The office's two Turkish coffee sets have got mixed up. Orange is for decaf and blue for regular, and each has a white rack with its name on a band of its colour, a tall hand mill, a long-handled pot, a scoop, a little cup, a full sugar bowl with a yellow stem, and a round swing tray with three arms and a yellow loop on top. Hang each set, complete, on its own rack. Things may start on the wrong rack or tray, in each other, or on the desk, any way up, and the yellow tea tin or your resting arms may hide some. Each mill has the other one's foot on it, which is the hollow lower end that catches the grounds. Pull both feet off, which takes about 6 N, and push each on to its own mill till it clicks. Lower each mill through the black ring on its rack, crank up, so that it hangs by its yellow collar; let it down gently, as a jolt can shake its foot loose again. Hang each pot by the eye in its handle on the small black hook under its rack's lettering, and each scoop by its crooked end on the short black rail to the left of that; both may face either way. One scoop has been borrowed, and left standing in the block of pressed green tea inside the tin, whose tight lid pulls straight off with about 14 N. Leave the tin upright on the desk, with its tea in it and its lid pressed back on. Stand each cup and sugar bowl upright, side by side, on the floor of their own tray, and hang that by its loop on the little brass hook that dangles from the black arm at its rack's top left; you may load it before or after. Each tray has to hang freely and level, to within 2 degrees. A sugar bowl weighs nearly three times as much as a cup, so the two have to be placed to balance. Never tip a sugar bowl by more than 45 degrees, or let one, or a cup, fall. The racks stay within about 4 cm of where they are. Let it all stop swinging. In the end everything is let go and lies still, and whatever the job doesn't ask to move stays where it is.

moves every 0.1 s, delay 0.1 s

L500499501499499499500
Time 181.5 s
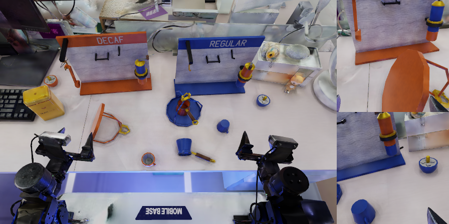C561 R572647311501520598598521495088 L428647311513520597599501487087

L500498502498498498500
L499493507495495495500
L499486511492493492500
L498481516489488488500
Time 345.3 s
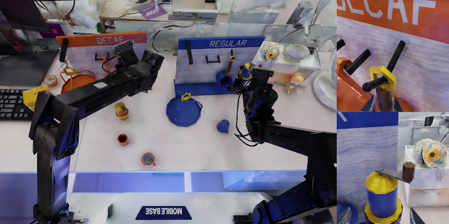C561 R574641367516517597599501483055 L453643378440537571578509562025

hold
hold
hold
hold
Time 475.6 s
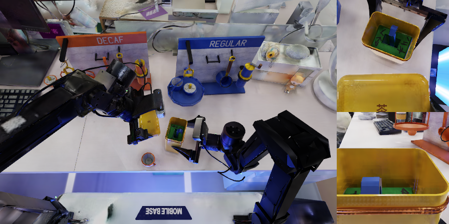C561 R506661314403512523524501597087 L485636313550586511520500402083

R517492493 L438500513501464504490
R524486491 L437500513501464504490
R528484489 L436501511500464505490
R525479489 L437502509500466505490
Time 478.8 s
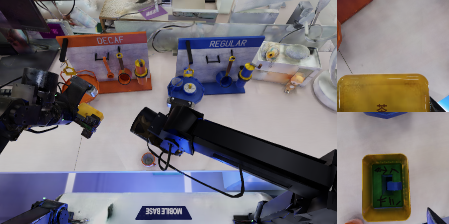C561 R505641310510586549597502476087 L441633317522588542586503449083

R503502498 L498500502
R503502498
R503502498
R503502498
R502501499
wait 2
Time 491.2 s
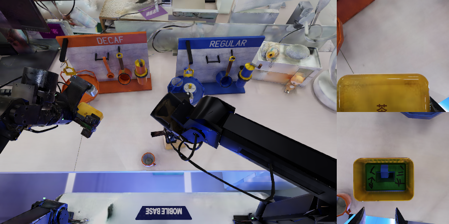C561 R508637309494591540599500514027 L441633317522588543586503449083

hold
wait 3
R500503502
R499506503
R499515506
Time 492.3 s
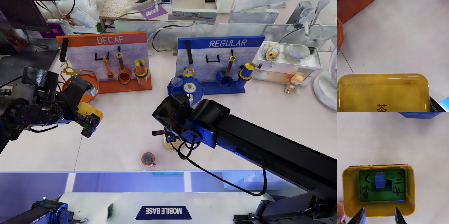C561 R508643312495591542599500512027 L441633317522588543586503449083

R497517506
R497514504
R497511503
R497511503
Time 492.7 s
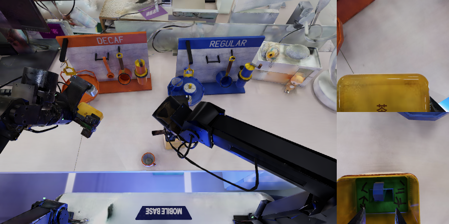C561 R508648315495591542599500512027 L441633317522588543586503449083

R498511502
R497510502
R498507501
R498507501
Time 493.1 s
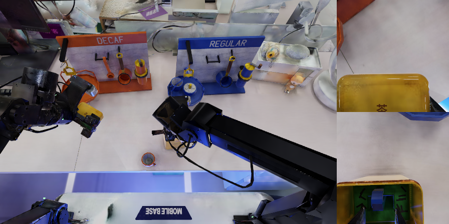C561 R507651316495591542599500512027 L441633317522588543586503449083

R498507500
R498506500
R498505499
R498504499498499501473
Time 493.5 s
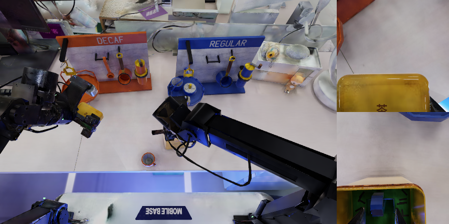C561 R507652317495590542599500512027 L441633317522588543586503449083

R499504498498499500473
R499504498498499500487
R499504498498499500492
R499504498499499500492
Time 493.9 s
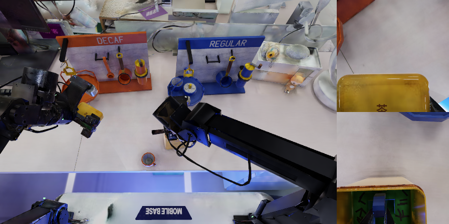C561 R507652317494591542599501512010 L441633317522588543586503449083

R499504498498499500492
R499503498
R499504498
R499504498
R499504498
R499504498
R499504498
R498503497
R498503497
R499503498
R499503498
R499503498
R499503498
R499503498
R499501498
R499499499
R499492499500500500492
R499486499
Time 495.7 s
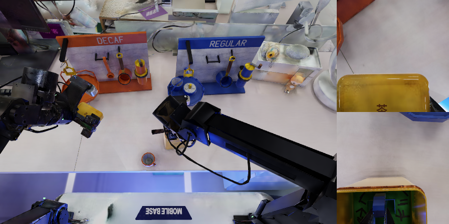C561 R507652317494591541599501512009 L441633317522588543586503449083

R499478501502500501492
R499474502503500502492
R499469502
R500464501
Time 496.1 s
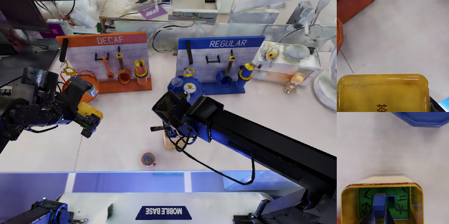C561 R506646317493591541599502513009 L441633317522588543586503449083

R501461501
R502461500
R502461499
R502462499
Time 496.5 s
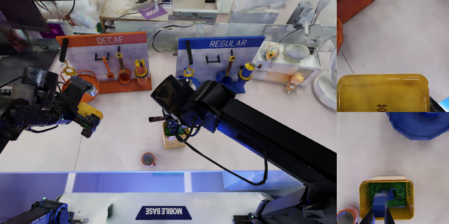C561 R505632318491590542599504513009 L441633317522588543586503449083

R505463498
R508465498
R518469506501501497492
R528474514501502496492
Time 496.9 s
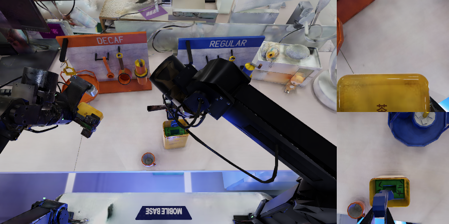C561 R506618318491590542599504513009 L441633317522588543586503449083

R540483529503502496492
R545489540505502497492
R546494549506501499492
R543496553507500500492
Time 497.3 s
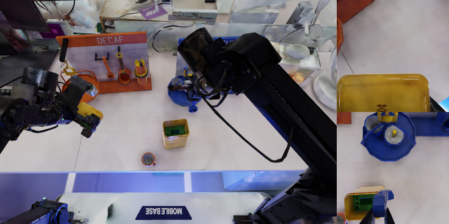C561 R521613330496590544600500508009 L441633317522588543586503449083

R541500555508500500492
R538504556508500500492
R530514555507500500492
R523522554506499500492
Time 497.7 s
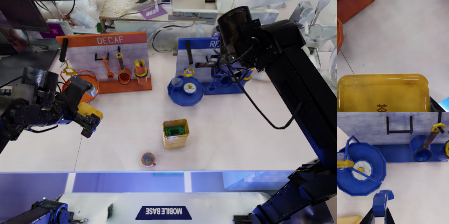C561 R538616351497587550600501505009 L441633317522588543586503449083

R510529546504499500492
R502532540504499500492
R497523526503499500492
R498512517504499500492
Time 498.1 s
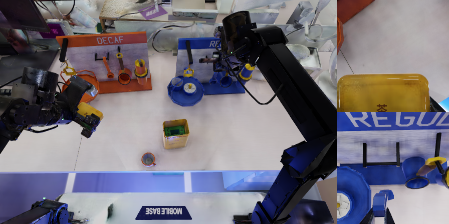C561 R542631367496586551600501506009 L441633317522588543586503449083

R499500509504500500492
R500495505503500500492
R500495503
R500495502
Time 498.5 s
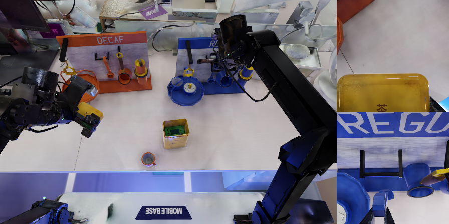C561 R541632369496585552600501506009 L441633317522588543586503449083

R500494502
R501494502
R501494502
R500494501
R500495501
R500495501
R500495501
R500494501
R500495501
R500495501
R500495501
R500495501
R500495501
R500495501
R500495501
R501496501
R501496501
R501497501
R501498501
hold
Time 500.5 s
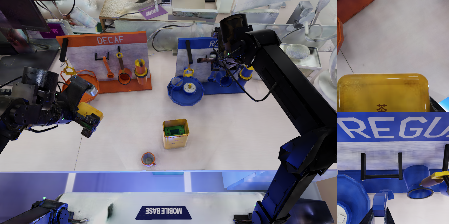C561 R541631370496585553600501506009 L441633317522588543586503449083

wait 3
R500500501
R500499504501499500492
R500500506502498500492
R499502509
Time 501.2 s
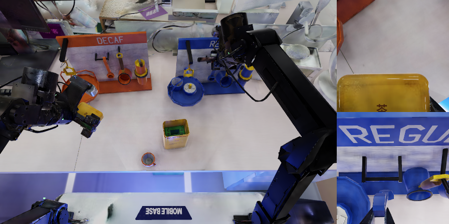C561 R541630370496584555600501507009 L441633317522588543586503449083

R498504512
R497507511
R498509509
R498510505
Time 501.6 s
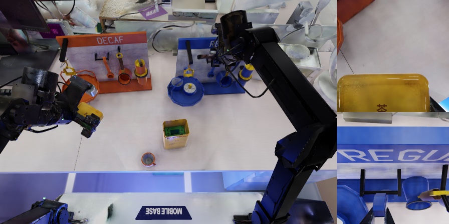C561 R541631374496583556600500508009 L441633317522588543586503449083

R498510504
R498510502
R498512502
R498513501
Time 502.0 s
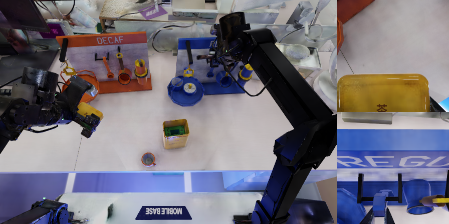C561 R541633376496583556600500508009 L441633317522588543586503449083

R499509501
R499507500
R499506501
R498506500
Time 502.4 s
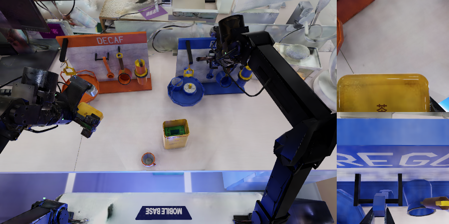C561 R541635376496583556600500508009 L441633317522588543586503449083

R498504500
R498505500
R498505500
R498505500
R498505499
R499504499
R499504500
R498504500
R498504500
R498504500
R498504499
R498504500
R499503500
R499503500
R499503500
R499503499
R499502500
R499502500
R499502499
R499502499
R499502500
R499502500
R499502499
R499502499
R499502500499500501517
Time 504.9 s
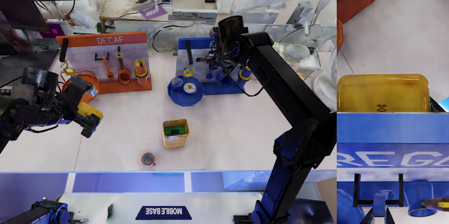C561 R541636376495583556600500508010 L441633317522588543586503449083

R499502500499500501517
R499503499499500501513
R499503499
R500503499
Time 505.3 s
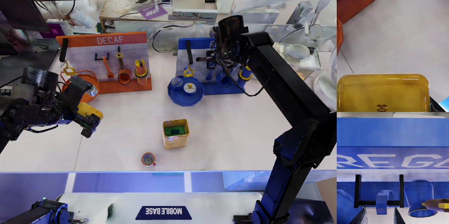C561 R541636376495583556600501508025 L441633317522588543586503449083

R500503499
R499503499
R499501497 L505501500499499500490
R500498496 L509502500498497500490
R500489491 L522504499496493500490
R500479487 L533505499494488500490
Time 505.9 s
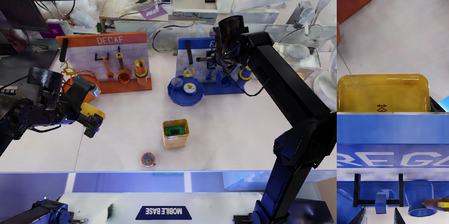C561 R541635375495584555600501508025 L445634317520589541587503451083

R504469479501500501500 L546508499492483500490
R508466472503501501500 L553510499492478501490
R517468461505502502513 L558511499494476502490
R524471455507503504513 L559511499496475502490
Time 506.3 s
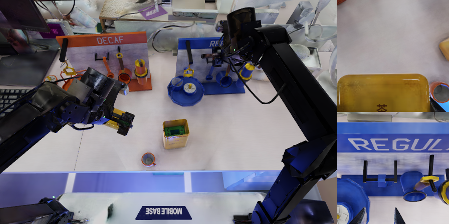C561 R543623367494581558600501508028 L463637317513592536594500466083

R529474451511503505518 L560511499501475502490
R531476450513503505512 L560511499504475502490
R530486449514502504517 L558509500507476501490
R530494448515501503512 L555509501509477500490
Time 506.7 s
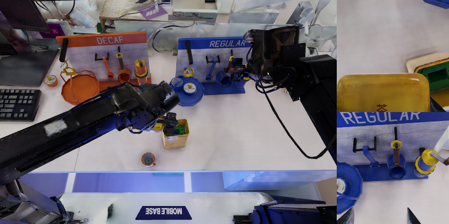C561 R556613347494572569600506503051 L489641316501592538600503491083

R529507450515501501516 L541506501509482500490
R528514453515501500511 L529504501509487500490
R527523456514501498515 L512500502506492501490
R526527457514500497510 L502498502504495502490
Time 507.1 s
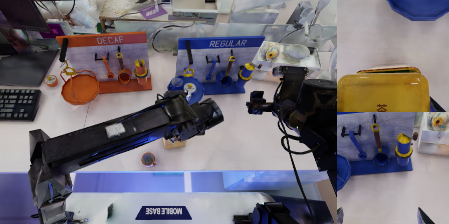C561 R569617324496555583600506501074 L507645316494588547599501511083

R521527464512500496512 L496498501502497502490
R516525470510499496507 L495498502502498502490
R509516482506498497505 L495499501
R504510490503497498500 L495499501
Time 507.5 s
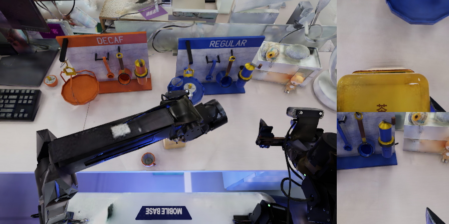C561 R577625312500544590600502498086 L507644316494588547599500513083

R500505497501497499500 L495499501
R498504500 L496499501
R498503501 L495499501
R498503501 L496499501
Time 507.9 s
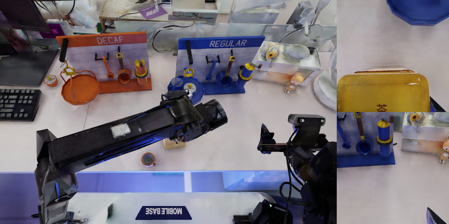C561 R578627310500542591600501500087 L507644316493588548599501513083

R499502501 L497499500
R499502501 L497499500
R499502501 L497499501
R499502501 L497499501
R499502501 L497499501
R499502501 L497499500
R499502501 L497499501
R499502501 L497499501
R499502501 L497499500
L497499500
L497499501
L497499501
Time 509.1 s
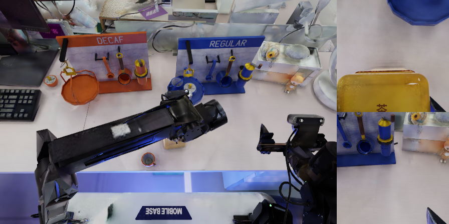C561 R578627310499543590600501501087 L506644316493588548599501513083

L497499501
L497499501
L497499501
L498500500
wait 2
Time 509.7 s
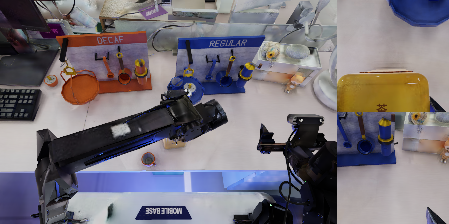C561 R578627310499543590600501501087 L506644317492587548599502513083

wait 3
L500502500
L500503500
L501503500
L502503500
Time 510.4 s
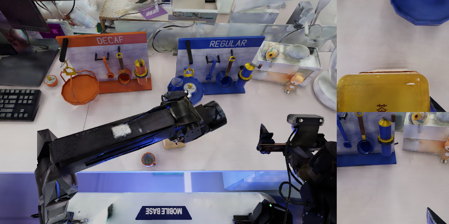C561 R578627310499543590600501501087 L505645316491587548599503513083

L502504500
L501504500
L501504501
L501505500
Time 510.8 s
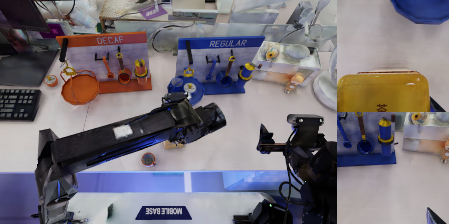C561 R578627310499543590600501501087 L506647316491587549599503514083

L500507499499501500490
L500507498
L500508498498501501490
L500508497497501501490
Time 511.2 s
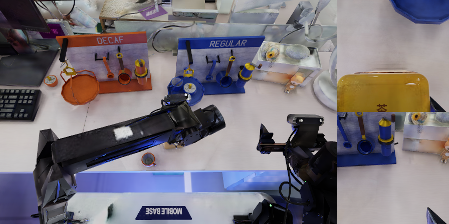C561 R578627310499543590600501501087 L506648316491586550599502514083

L500508497497501501490
L500508497497501501490
L500507497497501501490
L500507496497501501490
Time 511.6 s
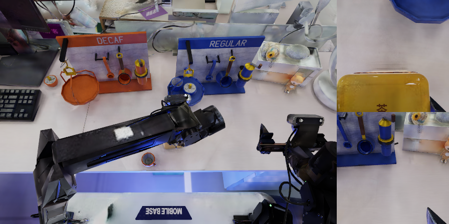C561 R578627310499543590600501501087 L506649316491586550599502514083

L500506496497501501490
L500506497497501501490
L499506497497501501490
L500506497497501501490
L500506497497501501490
L500505497497501501490
L500505497497501501490
L500505497497501501490
L500505497497501501490
L499505497497501501490
L500505496497501500490
L500505496497501500490
L500505496497501500490
L500504496497501500490
L500504497
L500504496
L500504496
L500504496
L500504496
L500504496
L500504497
L500503497
L500505496497501501490
L500506495497501501490
L499510494496501502490
L498514493495501502490
L497517491494501503490
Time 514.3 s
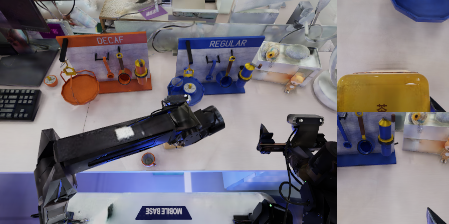C561 R578627310499543590600501501087 L506649316491587549599503513083

L497520489492501504490
L496522488491501504490
L495524486490502505490
L494524484490502505490
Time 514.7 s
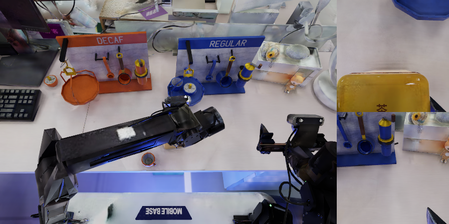C561 R578627310499543590600501501087 L506651316491587549599503514083

L493527483489502506490
L492529482488502506490
L492531482488502506490
L493530482488502506490
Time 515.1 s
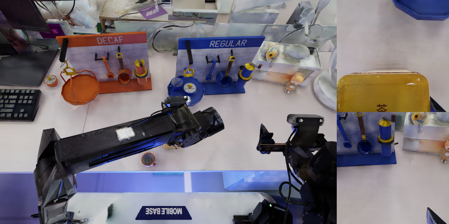C561 R578627310499543590600501501087 L506651316491586550599502513083

L494529481487502506490
L495525483488502505490
L496520486490502504490
L498513490492501502490
L500507494495501501490
L500502496497501500490
L502496499499500499490
L502491499
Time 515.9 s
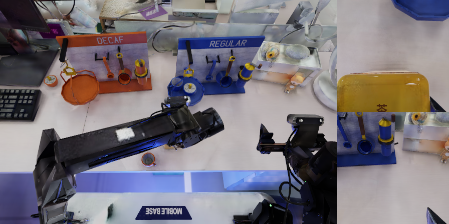C561 R578627310499543590600501501087 L506651316491586550599502513083

L501486500
L500482502
L500478506504499499490
L501479508506499498490
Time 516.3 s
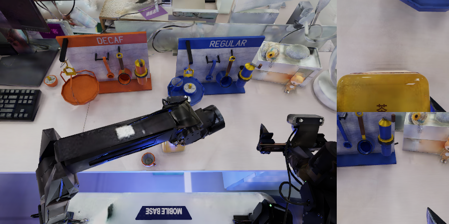C561 R578627310499543590600501501087 L505649314490589544599505512083

L501482508506499498490
L501485508506499498490
L502486508506498498490
L502487509506498498490
